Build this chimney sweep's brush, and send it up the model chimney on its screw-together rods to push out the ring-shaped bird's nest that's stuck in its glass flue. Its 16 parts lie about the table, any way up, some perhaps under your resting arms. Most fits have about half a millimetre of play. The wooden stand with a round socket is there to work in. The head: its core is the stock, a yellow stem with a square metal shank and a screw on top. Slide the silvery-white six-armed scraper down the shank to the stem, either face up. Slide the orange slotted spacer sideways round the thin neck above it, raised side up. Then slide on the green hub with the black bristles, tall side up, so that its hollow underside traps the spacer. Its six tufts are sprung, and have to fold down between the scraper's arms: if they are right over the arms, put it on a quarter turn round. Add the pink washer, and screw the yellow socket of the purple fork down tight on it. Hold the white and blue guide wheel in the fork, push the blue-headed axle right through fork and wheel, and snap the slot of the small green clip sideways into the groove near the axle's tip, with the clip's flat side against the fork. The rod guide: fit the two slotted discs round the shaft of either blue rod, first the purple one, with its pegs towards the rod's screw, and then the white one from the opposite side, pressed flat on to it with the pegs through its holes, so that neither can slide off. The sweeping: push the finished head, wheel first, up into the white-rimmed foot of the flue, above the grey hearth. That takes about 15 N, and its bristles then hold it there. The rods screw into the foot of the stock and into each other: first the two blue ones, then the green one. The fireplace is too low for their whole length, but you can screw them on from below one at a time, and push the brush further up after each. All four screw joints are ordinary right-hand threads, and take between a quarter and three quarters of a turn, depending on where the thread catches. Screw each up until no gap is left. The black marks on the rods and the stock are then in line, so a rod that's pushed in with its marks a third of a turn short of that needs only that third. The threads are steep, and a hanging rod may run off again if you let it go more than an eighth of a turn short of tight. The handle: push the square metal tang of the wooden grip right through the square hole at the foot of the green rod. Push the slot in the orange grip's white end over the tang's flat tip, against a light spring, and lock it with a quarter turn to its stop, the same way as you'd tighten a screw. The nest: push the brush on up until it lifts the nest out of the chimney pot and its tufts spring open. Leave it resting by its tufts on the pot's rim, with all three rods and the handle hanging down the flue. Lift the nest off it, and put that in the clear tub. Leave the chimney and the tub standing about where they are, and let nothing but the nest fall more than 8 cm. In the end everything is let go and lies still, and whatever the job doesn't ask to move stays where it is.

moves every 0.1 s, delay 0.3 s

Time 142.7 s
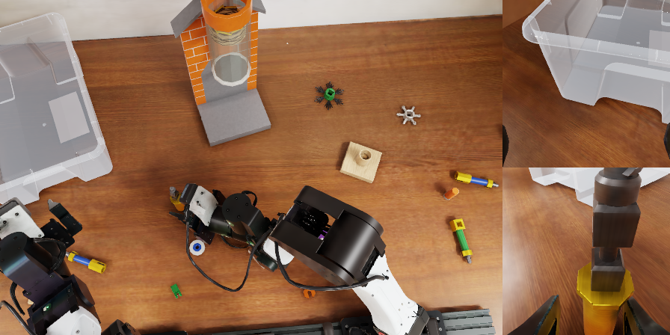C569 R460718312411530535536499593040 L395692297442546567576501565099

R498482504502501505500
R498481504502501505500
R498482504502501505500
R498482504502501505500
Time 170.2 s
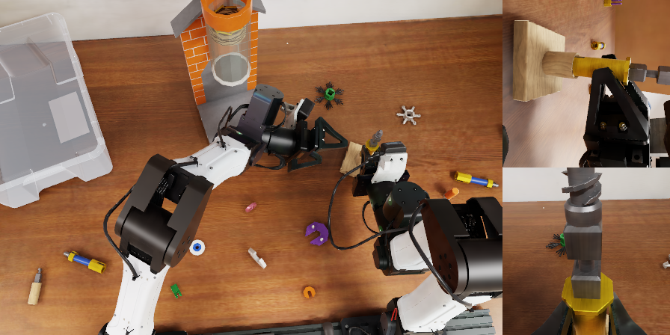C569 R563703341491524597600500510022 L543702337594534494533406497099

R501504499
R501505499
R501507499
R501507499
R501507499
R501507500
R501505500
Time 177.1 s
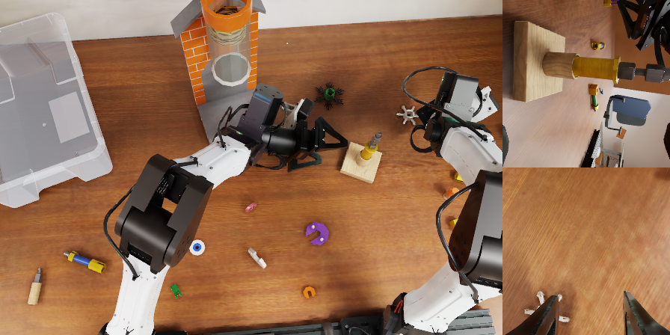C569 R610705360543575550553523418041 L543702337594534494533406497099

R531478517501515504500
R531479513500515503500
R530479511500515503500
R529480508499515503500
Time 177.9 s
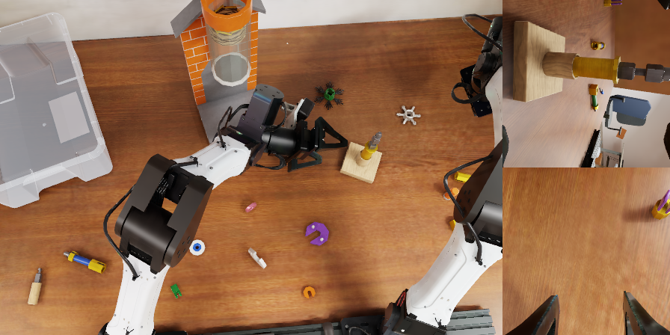C569 R627694366543586527525518405041 L543702337594534494533406497099

R507495502499514506500
R489507509500510509500
R476515516501506511500
R465520520502503513500
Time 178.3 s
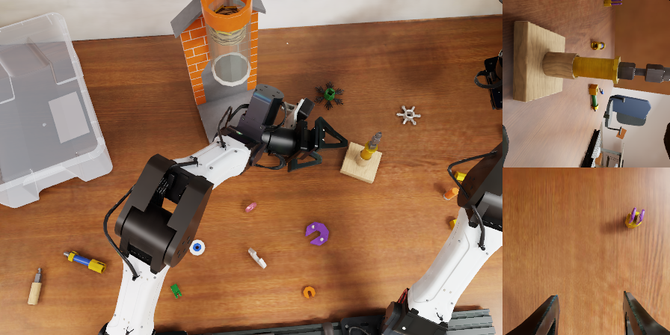C569 R633690363541590516509513401041 L543702337594534494533406497099

R470515519503502510500
R464515518502501510500
R461515517501501511500
R456518517500501512500
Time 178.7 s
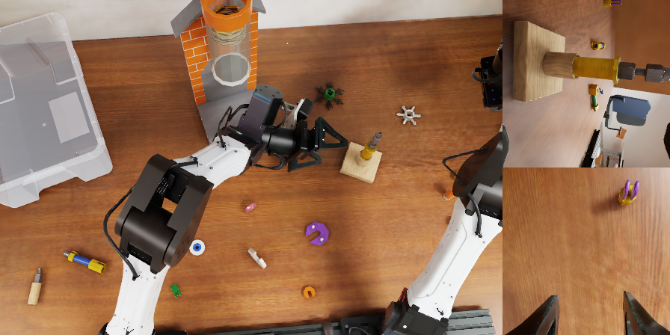C569 R628694364532594510500510401041 L543702337594534494533406497099

R464515516501501510500
R463516514500501510500
R461515512499502511500
R460516511499502511500
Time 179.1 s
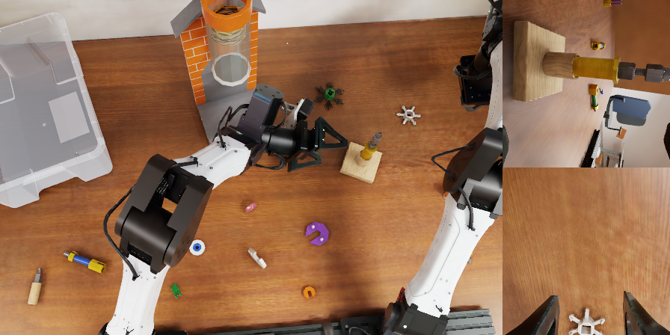C569 R618699367521597508498509400041 L543702337594534494533406497099

R466513511500501509500
R469512509499501508500
R473511507499502507500
R475511508499502506500
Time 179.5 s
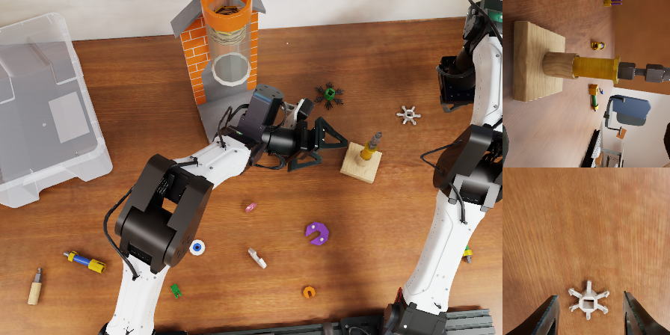C569 R608703368512599505496506400041 L543702337594534494533406497099

R476510507499501506500
R479509507499501505500
R482507507500500504500
R485508507
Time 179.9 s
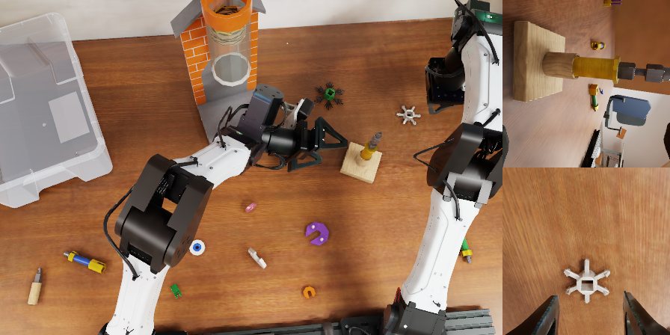C569 R602706369505600502494503400041 L543702337594534494533406497099

R486509506
R486512504499500502500
R487510503
R489507504
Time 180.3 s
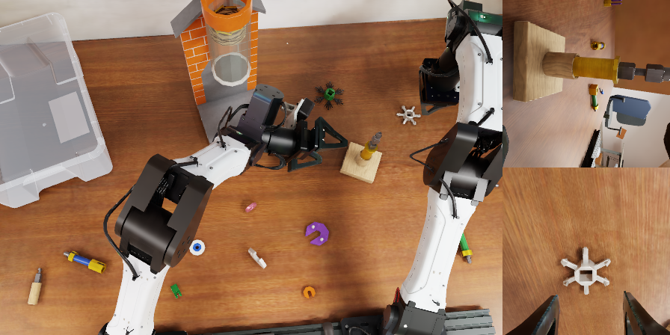C569 R599708369502600501493501400041 L543702337594534494533406497099

R490507503
R490507503
R490506503
R491505504
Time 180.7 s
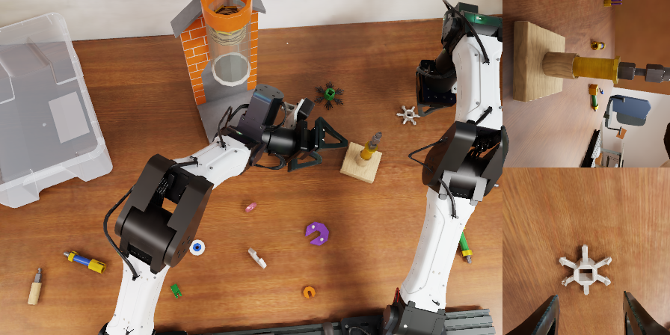C569 R598709369501600501492501400041 L543702337594534494533406497099

R491505504
R491505504
R491504504
R491505504
R492504503
R494504503
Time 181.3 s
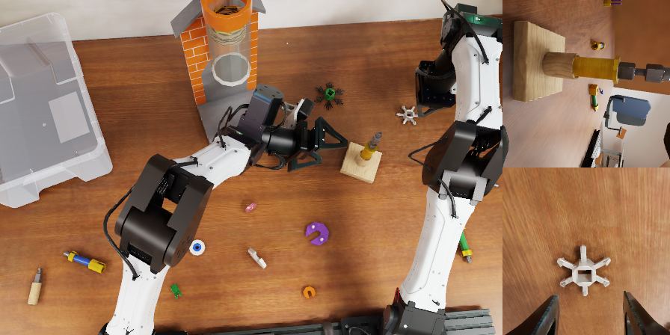C569 R598710369501600500492500400041 L543702337594534494533406497099

R495504503
R495504503
R495504503
R495504503
R495504503
R495504503
R495504503
R496504502
R497503502
R499501502
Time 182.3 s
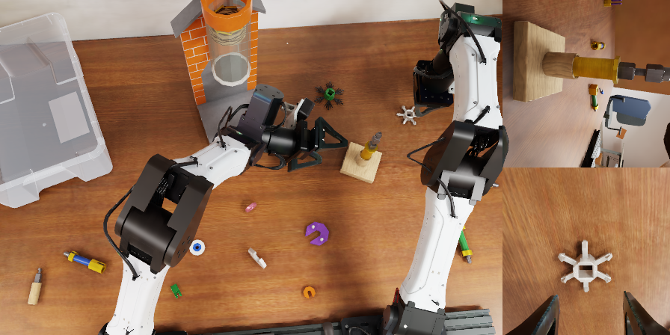C569 R596710369500600500492500400041 L543702337594534494533406497099

hold
hold
R500508502
R501515503
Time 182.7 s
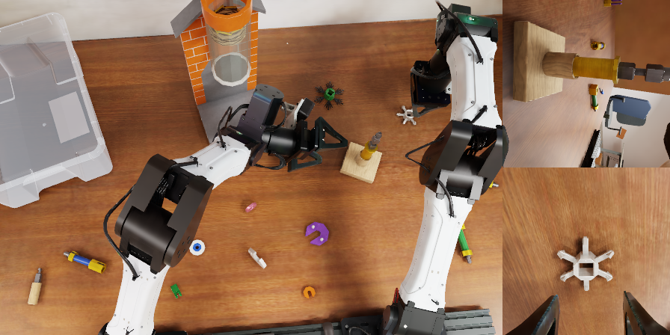C569 R595711369500600500493500400041 L543702337594534494533406497099

R500516499
R499516496
R500515497
R500514497
R500512497
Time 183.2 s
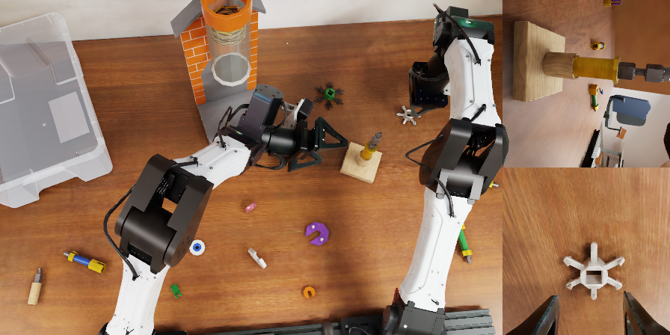C569 R596714371500600502493502400041 L543702337594534494533406497099

R500510497
R500511497
R500511497
R500513497
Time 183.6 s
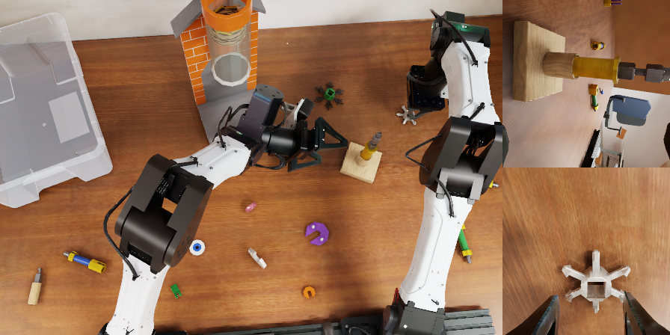C569 R596718371500600502493502400041 L543702337594534494533406497099

R500511496
R500508495
R500506496
R500505496
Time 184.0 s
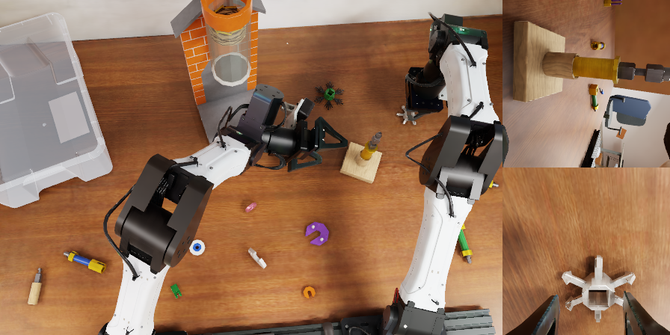C569 R596720372500600502493502400041 L543702337594534494533406497099

R500504497
R500504497
R500503497
R500503497
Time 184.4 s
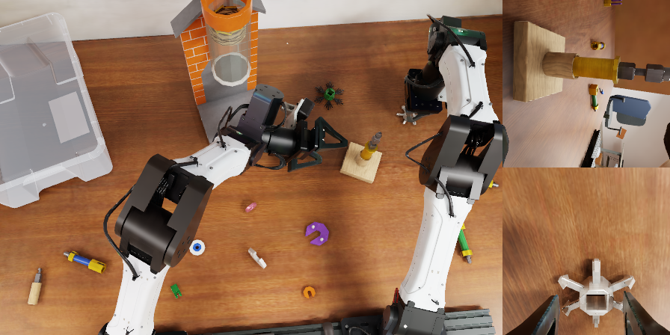C569 R596720371500600501493502400041 L543702337594534494533406497099

R500503497
R500503497
R500503497
R500503497
R500503497
R500503497
R500503497
R500503497
R500503497
R500503497
R500503497
R500503498
R500502499
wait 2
R500500499500499500473
R500500499500499500473
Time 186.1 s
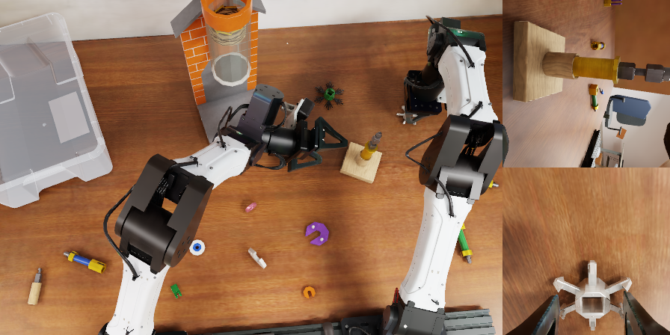C569 R596721371500600501493501400041 L543702337594534494533406497099

R501500500500499500488
R500500500500499500493
R500500500500499500493
R500500500500500500493
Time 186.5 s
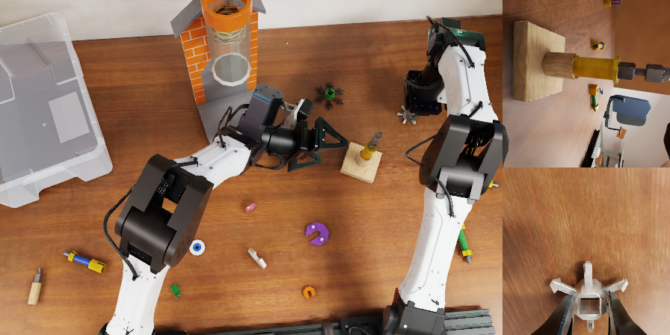C569 R596721370500600500493500400021 L543702337594534494533406497099

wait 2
R500489500 L491493495498500501500
R500478500 L482485490495499502500
R489472502501497500490 L473477484494498502500
R479469506504495500490 L466465483495497500500
R470469505504493500490 L463461483496497499500
R462469503504491500490 L461472489494495500500
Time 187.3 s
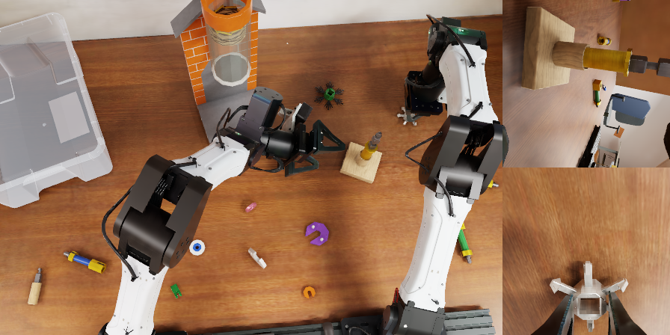C569 R595719369500600498493498400021 L541703334593536493537407503099

R459468501505491499490 L458484496493493501500
R458468498506491499490 L455493501491491502500
R472468499506494499490 L468495500494494501500
R474469499507495499490 L470494500495494501500
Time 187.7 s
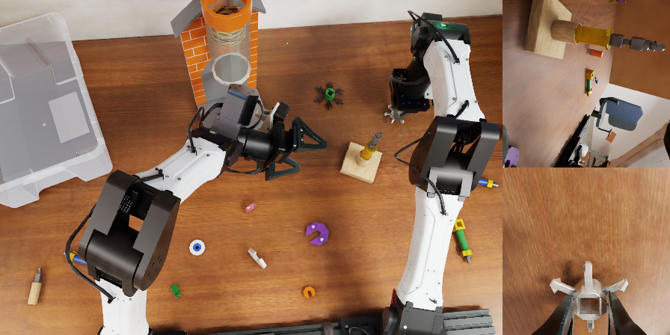C569 R585718369499600495501495400021 L529694331592538496538408512099

R471472495506494500490 L466495500494493502500
R466473492506494500490 L458496502493491502500
R473473496507495500490 L469495503496493501500
R471472494507494500490 L470495500496493501500
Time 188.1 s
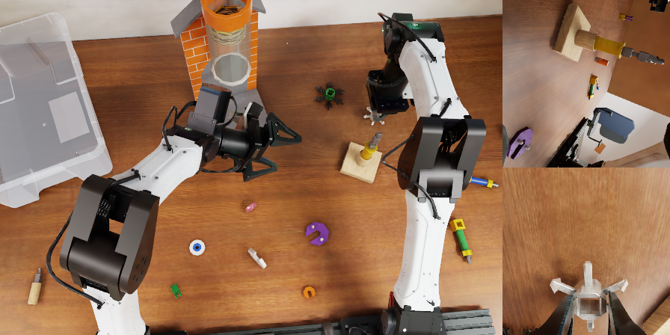C569 R573716366499600495510495401021 L517695333591541501540412525099

R470474491506494500490 L466497497494492502500
R467474487506493500490 L459498498492490502500
R474474493506495500490 L469496499496493501500
R474475490506494500490 L471497496496493501500
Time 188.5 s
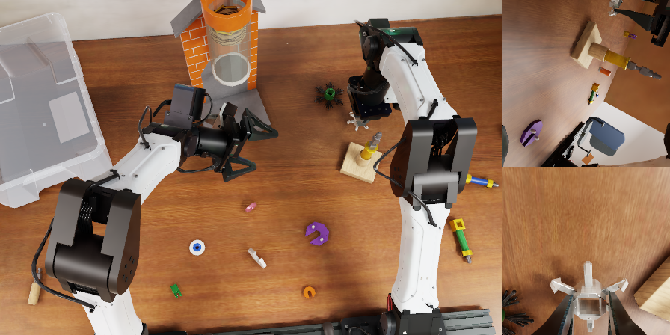C569 R563715363500600495518495402021 L506696335590544506539416536099

R473476486506494500490 L468498493494492502500
R470477481506493500490 L460498493492490502500
R476476489506495501490 L470496496496492501500
R477477487506494501490 L471496498498492501500
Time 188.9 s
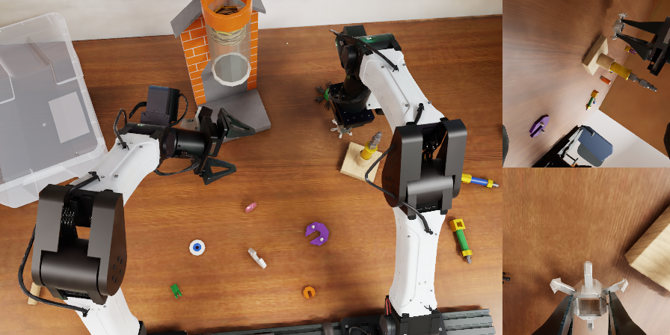C569 R553714357500600495526495404021 L495697335588547510537420548099

R477479483506494501490 L468496498497491501500
R474480477506493501490 L459496499496489502500
R478479485506494501490 L470496499498492502500
R479480483506494501490 L479492508506494502500
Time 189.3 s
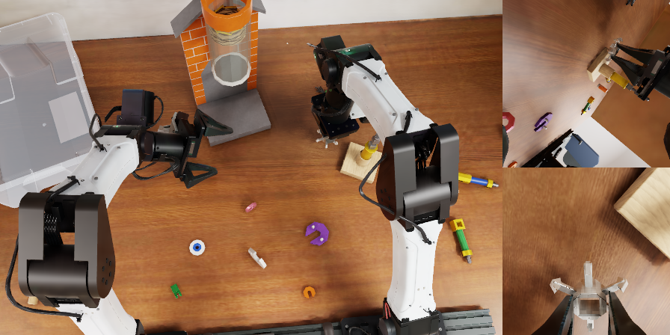C569 R543714350501600495535495406021 L483697335586548517531425558099

R479482479506494501490 L483488518512496502500
R477483473505493501490 L479485526515495502500
R481481483506494501490 L483487519511496501500
R483483482506494502490 L484484523512496501500
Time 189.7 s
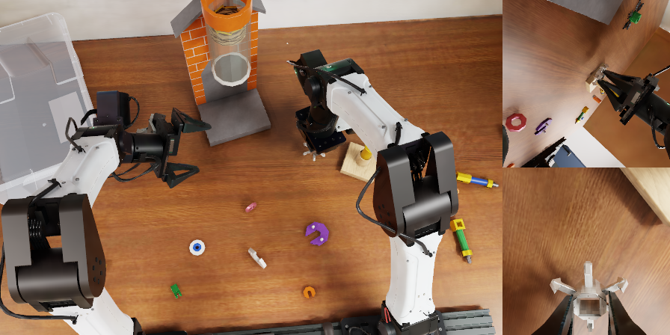C569 R536714343501600495542495409021 L475697337584549523527425560099

R484486477506494502490 L484481528515497502500
R484487472505493501490 L482480532516496502500
R483491474505493501490 L480480533516496502500
R487495481505494502490 L480484531515496501500
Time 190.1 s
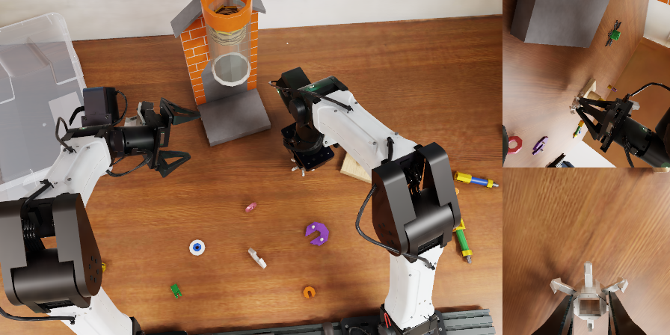C569 R529714333501600496551496414021 L469693345582546535526417549099

R492498485504496501490 L481487528513497501500
R496499493504498501490 L484490522509497501500
R497497499505499502490 L487491518508498500500
R498495503505500502490 L489491516507499500500
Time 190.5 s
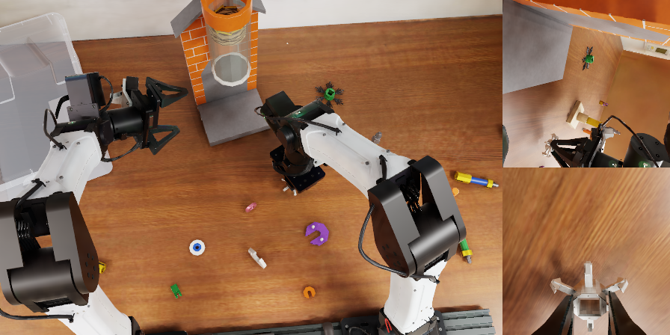C569 R524717324501600496557496418021 L464687354579541546527410534099

R499494504505500502490 L490493514506499500500
R499493504505500502490 L492494511505499500500
R499491503504500501490 L493494510504499500500
R499489503504500501490 L492494510504499499500
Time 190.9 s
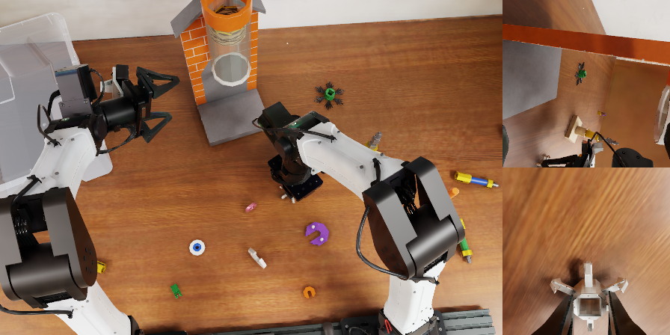C569 R523721322501600497559497419021 L460685360577538552528408526099

R499489503504500501490 L491494511504499499500
R499489503504500501490 L491495510504499499500
R499489503504501501490 L494495508
R499489504504500501490 L496496506
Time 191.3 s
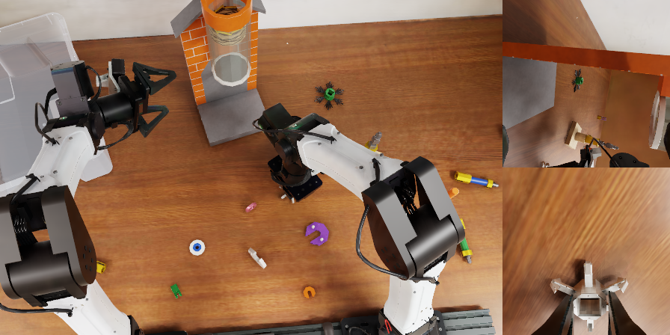C569 R523721322501600497559497419021 L459683362576536554528407522099

R499489504503500501490 L497497505
R499489504504500501490 L497498504
R499489504504500501490 L497498504
R499489504504500501490 L497498504
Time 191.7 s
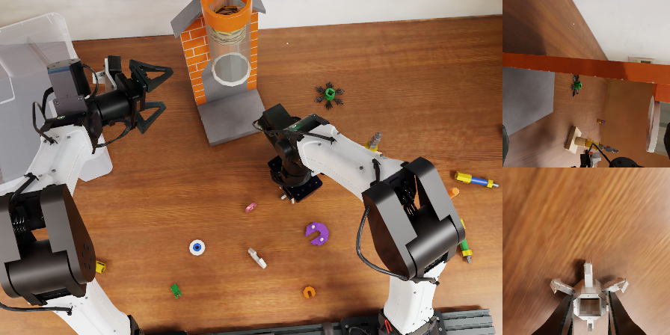C569 R523721322501600497559497419021 L458682363576535556529406520099

R499489504504500501490 L497498504
R499489504504500501490 L497498504
R499489504504500501490 L497498504
R499489505504500501490 L497499503
R500491504503500501490 L499499502
R501495503 L500499501
R501497503
